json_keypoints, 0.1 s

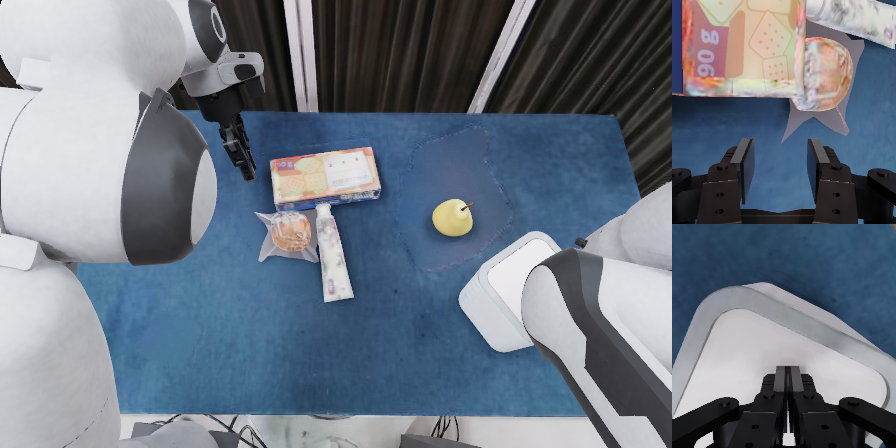R 295 -293 184, 1 -1 -100, -91 41 -1, 1. L 506 210 97, -49 -30 -82, -80 -23 56, 32. Camera 110 11 853, 37 4 -93, 10 -100 0
{"right": {"points": [294.5, -292.3, 304.3, 304.8, -297.4, 184.4, 285.5, -288.6, 184.3]}, "left": {"points": [564.2, 246.1, 195.5, 484.9, 204.4, 111.6, 526.3, 216.4, 82.6]}}

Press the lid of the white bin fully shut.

{"right": {"points": [289.7, -295.7, 302.4, 297.1, -300.0, 182.3, 278.9, -291.9, 182.5]}, "left": {"points": [564.3, 246.1, 195.6, 485.1, 204.5, 111.6, 526.2, 216.3, 82.7]}}
